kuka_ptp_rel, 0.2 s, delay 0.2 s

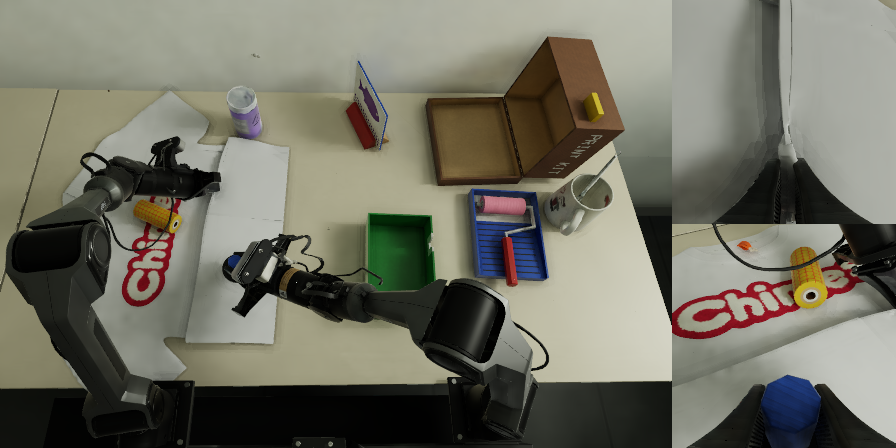R joints 61 114 -59 -3 -28 3, 253 162 92, 41 80 -44, 88 -47 -4, 28. L joints 8 122 -74 -57 42 49, 452 240 31, 34 -50 -80, -7 -86 51, 9. Camera 2 -1 874, 39 -3 -92, -2 -100 3

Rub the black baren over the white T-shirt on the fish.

R: PTP_REL {A1 -0.06, A2 -0.15, A3 -0.02, A4 -0.15, A5 0.15, A6 0.11}
R: GRIP(11.5)
L: GRIP(0.0)
